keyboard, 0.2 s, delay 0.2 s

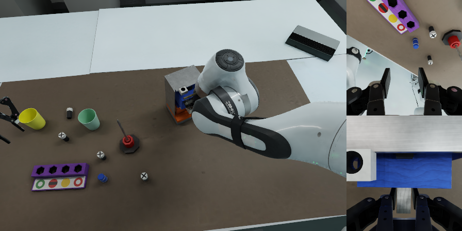R 87 656 443, -14 95 28, 89 0 45, 29. L -475 517 244, 42 86 -29, 57 0 82, 44. Camera 810, 0 86 51, 100 0 0

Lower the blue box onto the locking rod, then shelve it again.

R> a1 w1 x29 L> x1
